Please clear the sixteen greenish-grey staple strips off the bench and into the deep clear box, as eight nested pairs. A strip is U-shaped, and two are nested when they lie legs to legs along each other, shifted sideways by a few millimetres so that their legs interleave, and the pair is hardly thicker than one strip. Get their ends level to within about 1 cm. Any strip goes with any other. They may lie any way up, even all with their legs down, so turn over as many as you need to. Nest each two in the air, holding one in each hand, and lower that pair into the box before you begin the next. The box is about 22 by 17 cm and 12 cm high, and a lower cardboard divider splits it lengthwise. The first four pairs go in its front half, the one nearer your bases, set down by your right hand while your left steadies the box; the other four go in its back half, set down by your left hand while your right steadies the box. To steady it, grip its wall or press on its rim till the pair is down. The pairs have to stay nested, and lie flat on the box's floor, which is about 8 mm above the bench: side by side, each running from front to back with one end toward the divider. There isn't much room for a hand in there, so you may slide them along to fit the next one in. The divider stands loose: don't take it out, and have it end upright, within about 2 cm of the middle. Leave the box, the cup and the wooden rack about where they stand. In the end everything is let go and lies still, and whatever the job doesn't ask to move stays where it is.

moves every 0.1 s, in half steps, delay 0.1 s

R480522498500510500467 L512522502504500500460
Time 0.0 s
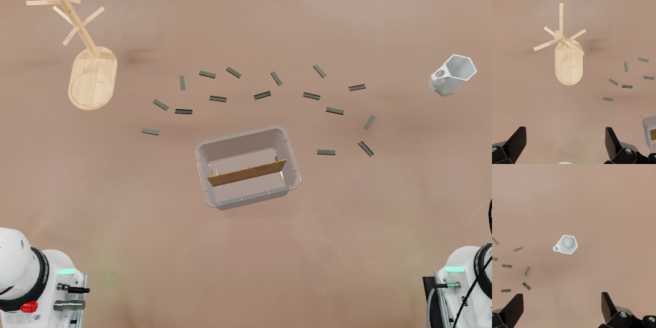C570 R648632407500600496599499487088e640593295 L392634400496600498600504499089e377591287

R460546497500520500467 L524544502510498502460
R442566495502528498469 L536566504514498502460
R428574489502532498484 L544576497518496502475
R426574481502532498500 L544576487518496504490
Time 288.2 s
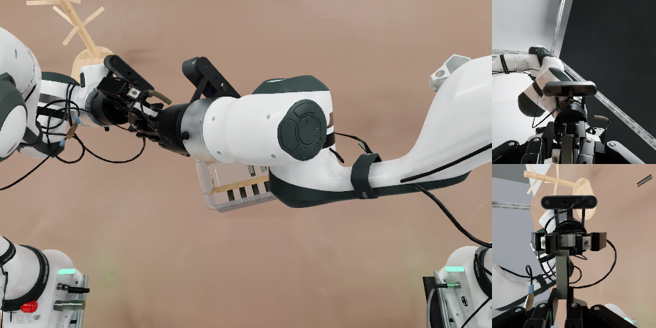C570 R451658323428563530557578474015e608597288 L457658336571436470442423527032e404605306

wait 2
L498496498
L498496498
L494494486
L492494478
L488492470
L490490470
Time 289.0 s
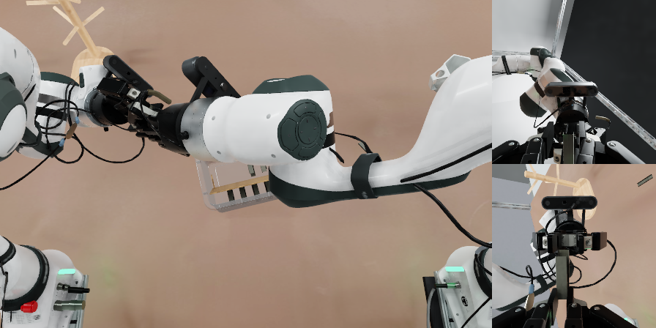C570 R451658323428562530557578474015e608597288 L457658336572437471443423527032e404604306

L490488468
L492488466
L492488464
L492490464504502500500
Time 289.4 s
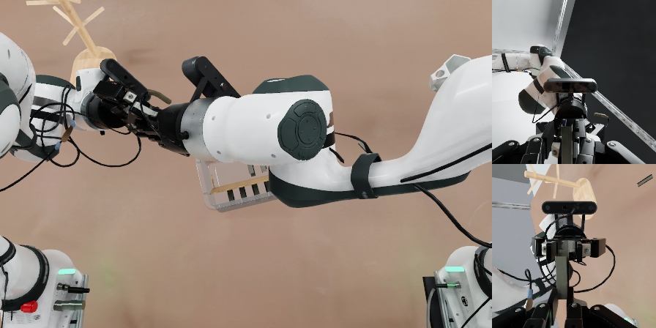C570 R451658323428562530557578474015e608597288 L456658334572437471443423528032e402603305

L492490464
L494490470
L496490476
L498492480
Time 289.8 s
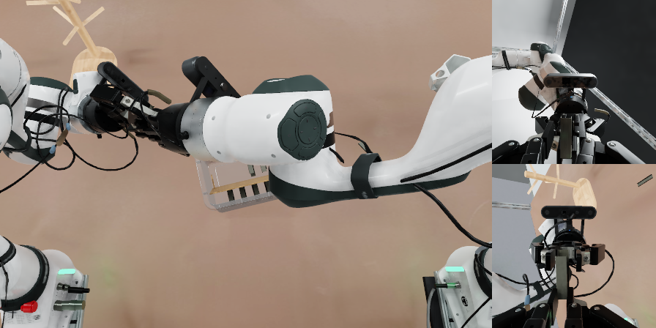C570 R451658323428562530557578474015e608597288 L455657332572437470444422528032e401602304

L500494480
L500494482
L500494482
L498494484
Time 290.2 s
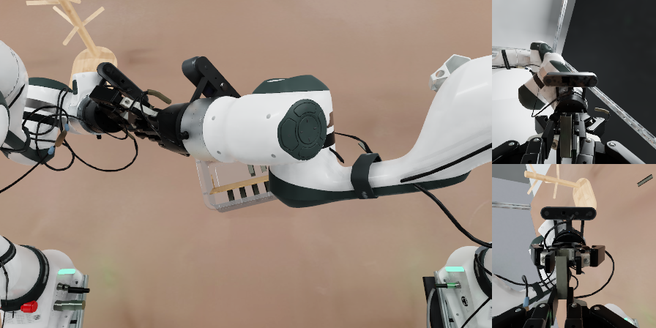C570 R451658323428562530557578474015e608597288 L455657331572437470444422528032e400602303

L498496490502500498468
L498496496502498500468
L500500500502500500469
L500500500500500500484
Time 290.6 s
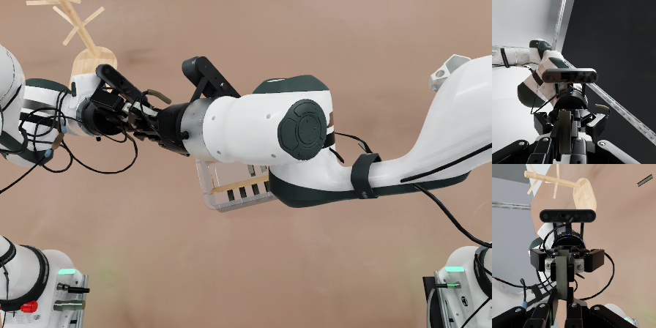C570 R451658323428562530557578474015e608597288 L455656329571437469443422527016e399601302

L500502500500500500485
L500502500500500500485
L500502500500500500485
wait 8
R502502500500500500516
R502502500500500500516
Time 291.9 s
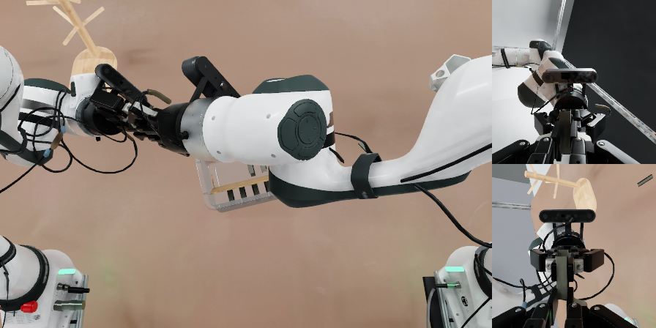C570 R451658323428562530557578474015e608597288 L455656329572437469443422526016e399600302

R502502500500500500516
R500500500500500500509
R500500500
hold
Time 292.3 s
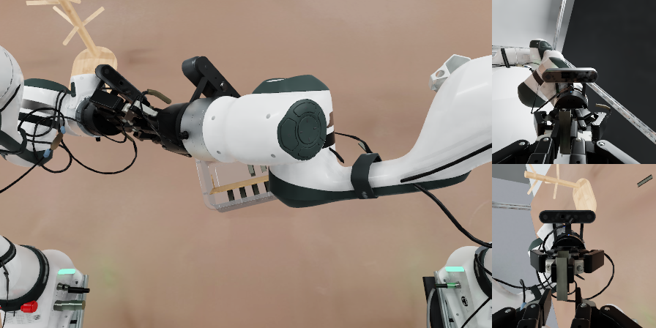C570 R451658323428563530557578474031e608597288 L455656329572437469443422527016e399600302

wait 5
R494504478502500498500 L516514518502502512490
R491508456 L530526534504504524490
R503524446508500492500 L539538539507506538490
R519536444514500488500 L541540537507510548490
R539546463518498484500 L540536529507510552490
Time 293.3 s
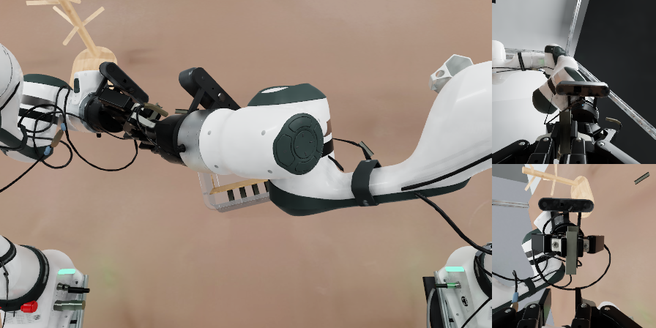C570 R451660318429564531559577476031e608596287 L458663332579447468453415525016e398600301

R554548481520498484500 L534528520507510552490
R564550495522498482468 L532522516507508552490
R570548503522498482468 L530520514505506550490
R570548503522498482470 L530520514505502550490
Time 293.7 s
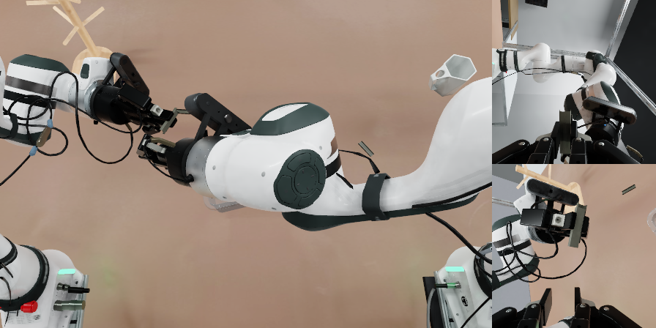C570 R457668314435567535567573484022e610595284 L464672335588473462480404521016e391596295

R570546503522498482485 L530520512503502550490
R570546503522498480500 L530520514503500550490
R568546503520496480500 L530520514503498550490
R568544501520494480500 L534520516503496552490e400494465
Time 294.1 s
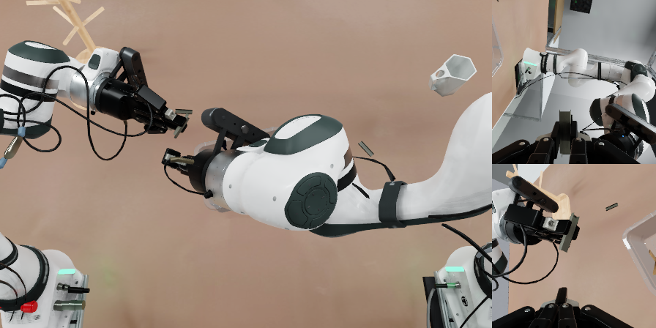C570 R466677314442570541574566490000e613594281 L468680336591500460507402517016e378592289

R566544499522492480500 L536522516505496552490e416496469
R566544499522492478500 L536520516505494552490
R566544499522492478500 L538520519505492550490
R564542497522490478500 L536522520505490550490
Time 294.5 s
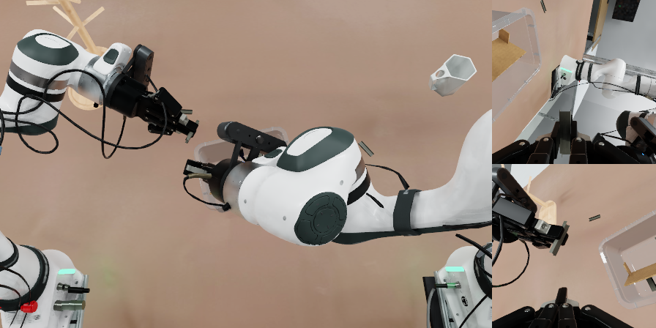C570 R476685315449573546581559496000e616593279 L473689336588527460534407513016e369591285

R562542497522490478500 L536524522505490550490
R562542497520488476500 L536526524507488552490
R562540495520488476500 L538526527507486552490
R560540495520488476500 L540526529509484552490
